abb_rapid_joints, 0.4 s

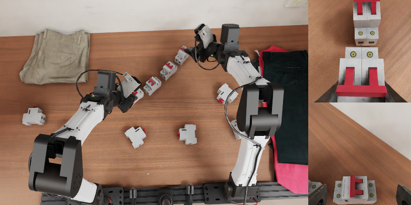R joints -1 129 96 -7 -39 -29, 582 -147 123, 61 63 -49, 73 -69 2, 73. L joints -12 98 55 -15 20 30, 380 108 80, 42 -46 -78, -74 -67 0, 37. Camera 28 24 904, 36 0 -93, -4 -100 -1
T_ROB_R: MoveAbsJ [-0.6,129.3,96.4,-7.3,-39.1,-29.2], vmax, fine, tool0;
T_ROB_R: g_MoveTo 72.6;
T_ROB_L: MoveAbsJ [-12.1,97.9,54.9,-14.7,20.5,29.9], vmax, fine, tool0;
T_ROB_L: g_MoveTo 36.8;

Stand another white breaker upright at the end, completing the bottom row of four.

T_ROB_R: MoveAbsJ [-0.7,130.8,95.5,-7.6,-40.2,-30.3], vmax, fine, tool0;
T_ROB_R: g_MoveTo 71.5;
T_ROB_L: MoveAbsJ [-11.4,97.1,53.8,-14.2,22.4,30.8], vmax, fine, tool0;
T_ROB_L: g_MoveTo 25.6;
